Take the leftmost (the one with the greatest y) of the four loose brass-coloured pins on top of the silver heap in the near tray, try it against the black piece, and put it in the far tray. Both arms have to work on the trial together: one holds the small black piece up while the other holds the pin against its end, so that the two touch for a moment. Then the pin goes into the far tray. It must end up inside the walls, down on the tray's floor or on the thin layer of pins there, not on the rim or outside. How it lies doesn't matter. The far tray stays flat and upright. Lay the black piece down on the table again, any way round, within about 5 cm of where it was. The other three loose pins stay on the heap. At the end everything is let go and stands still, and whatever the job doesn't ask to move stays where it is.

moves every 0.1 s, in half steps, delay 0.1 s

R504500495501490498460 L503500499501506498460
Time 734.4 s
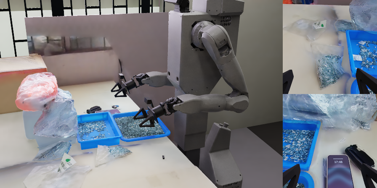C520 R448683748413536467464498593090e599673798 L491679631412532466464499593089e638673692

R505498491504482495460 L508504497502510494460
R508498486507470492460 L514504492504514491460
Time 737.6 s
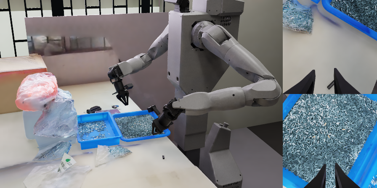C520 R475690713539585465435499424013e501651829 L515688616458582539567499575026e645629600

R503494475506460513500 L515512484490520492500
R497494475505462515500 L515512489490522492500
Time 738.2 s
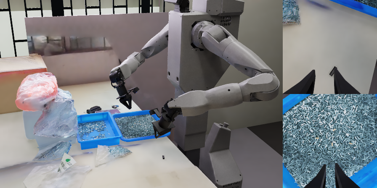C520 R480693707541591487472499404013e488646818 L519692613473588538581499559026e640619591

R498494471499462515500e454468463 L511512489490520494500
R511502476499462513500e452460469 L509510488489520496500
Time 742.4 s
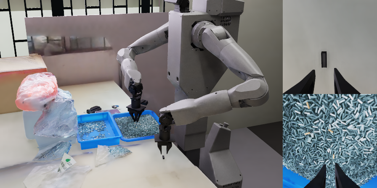C520 R490707690501600502584500445013e471635794 L528714609500599512600499503026e629625590

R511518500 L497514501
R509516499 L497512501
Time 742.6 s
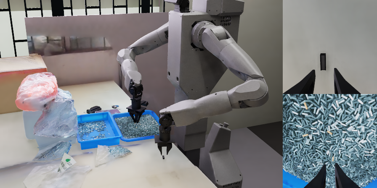C520 R490709690501600503584501445013e471635794 L528716609500599512600499503026e629626591

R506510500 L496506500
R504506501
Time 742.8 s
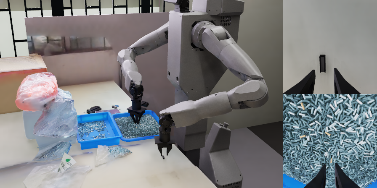C520 R491710690501600503584500445013e472636793 L528717610500599512600499503026e629627591

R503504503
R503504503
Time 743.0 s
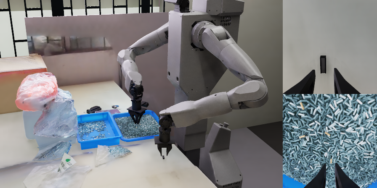C520 R491710689501600503584500445013e472636793 L528717610500599512600499504026e629627591

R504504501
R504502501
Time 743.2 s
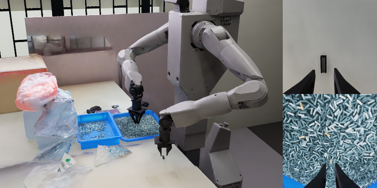C520 R491710690501600503584500445013e472636793 L528717610500599512600499503026e629627591

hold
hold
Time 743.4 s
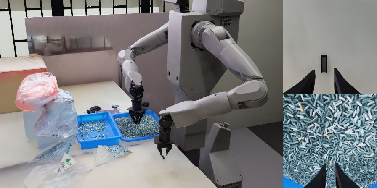C520 R491711690501600503584500446013e472636793 L527717609500599512600500503026e629627592

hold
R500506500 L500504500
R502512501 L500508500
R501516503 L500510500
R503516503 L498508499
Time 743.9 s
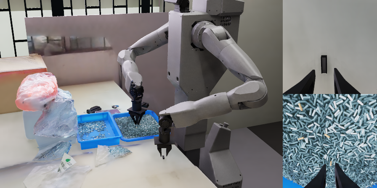C520 R491712690501600503584500445013e472637793 L527718609500599512600499503026e629628592

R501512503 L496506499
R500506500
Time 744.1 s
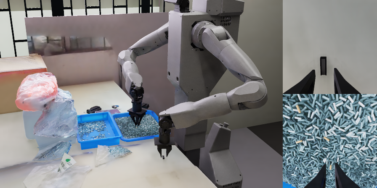C520 R491713690501600503584500445013e473637793 L527719609500599512600499503026e629628592

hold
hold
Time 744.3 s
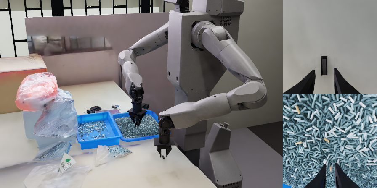C520 R491714690501600503584500445013e473638793 L527719609500599512600499503026e629629592

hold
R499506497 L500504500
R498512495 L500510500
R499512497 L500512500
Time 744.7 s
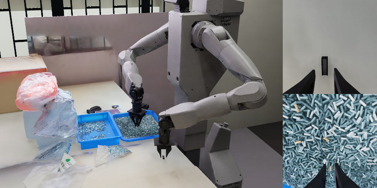C520 R491714690501600503584500445013e473638793 L527719609500599512600500503026e629629592

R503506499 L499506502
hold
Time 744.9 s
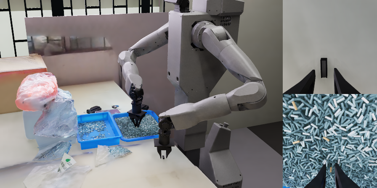C520 R491715689501600503584500445013e473638793 L527721609500599512600499503026e629630593

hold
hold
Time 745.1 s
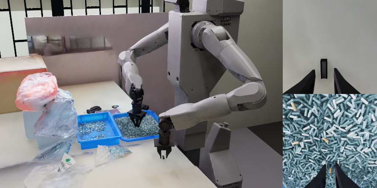C520 R491716689501600503584500445013e473638793 L527721609500599512600499503026e629630593

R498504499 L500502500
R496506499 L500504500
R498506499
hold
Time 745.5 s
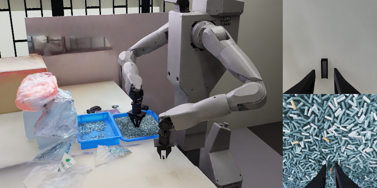C520 R491716689501600503584500445013e473639792 L527721609500599512600500503026e629630593

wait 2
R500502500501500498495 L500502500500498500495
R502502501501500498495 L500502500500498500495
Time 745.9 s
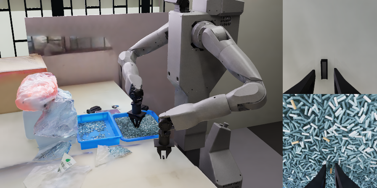C520 R491716689501600503584501445012e474639792 L527721609500599512600500504026e629630593

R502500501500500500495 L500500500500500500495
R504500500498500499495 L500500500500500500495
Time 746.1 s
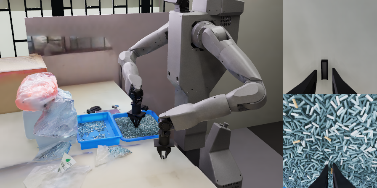C520 R490716689501600503584501445006e473639792 L527721609500599512600500504021e629630593

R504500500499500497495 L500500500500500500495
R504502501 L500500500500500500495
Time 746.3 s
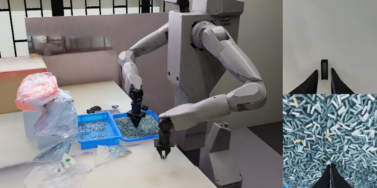C520 R490716689501600503584501446002e473639792 L527721609500599512600500504017e629630593

R504502501 L500500500500500500495
R504500501 L500500500500500500495
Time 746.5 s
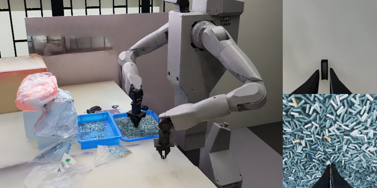C520 R490716689501600503584501446001e473639792 L527721609500599512600500504014e629630593

R504500501500500500508 L500500500500500500495
L500500500500500500495
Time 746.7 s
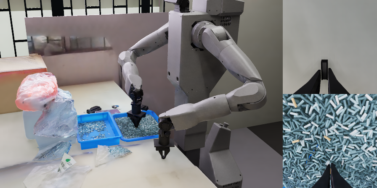C520 R490716689501600503584500446001e473639792 L527721609500599512600500504010e629630593

L500500500500500500495
L500500500500500500495
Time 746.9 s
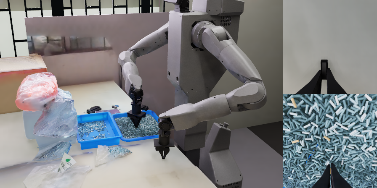C520 R490716689501600503584500446002e474639792 L527721609500599512600500504008e629630593

L500500500500500500495
L500500500500500500508
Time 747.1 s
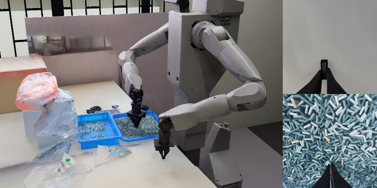C520 R490716689501600503584500446002e474639792 L527721609500599512600500504008e629630593

hold
hold
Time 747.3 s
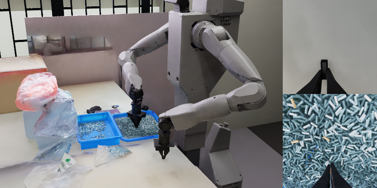C520 R491716689501600503584500446002e474639792 L527721609500599512600500504008e629630593

hold
hold
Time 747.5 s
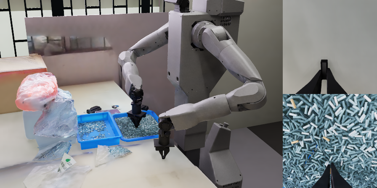C520 R491716689501600503584500446002e474639792 L527721609500599512600500504008e629630593

R498496499 L500498500
R498492499 L500494500
R498478499503504499500 L500490500
R494466500503508499500 L501486503
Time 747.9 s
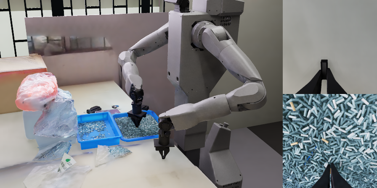C520 R492716690503600504584499445002e473638792 L527721609500599512600500504008e629630593

R487456495505516498500 L499482504502498501500
R481454493508522497500 L499476502504498500500
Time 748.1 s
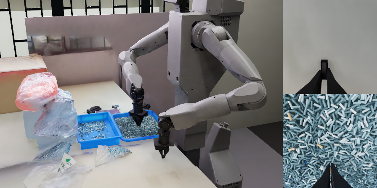C520 R494714691506600506582498443002e473638792 L526720610499599512600500503008e629630593

R479456492508526495500 L499474504509496499500
R480460490508526495500 L499472508513496499500
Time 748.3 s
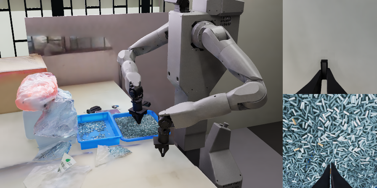C520 R494710691510599509577498436002e472636791 L526718610499599514600501505008e629629592

R484462492509526493500 L498472512515496499500
R486464492509526493500 L499472515515496499500
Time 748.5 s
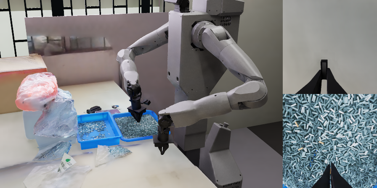C520 R494707692514598512571498429002e471635791 L525715611498598519600501507008e629628592

R484464492509526493500 L497472520515496501500
R483466494507526492500 L496474522516496502500
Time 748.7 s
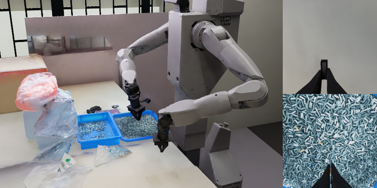C520 R494705692519597515564499423002e470634790 L525712613497597524600501509008e629627591

R483466494507526492500 L494476526517496500500
R484468496507526492500e480468497 L493478525515496499500
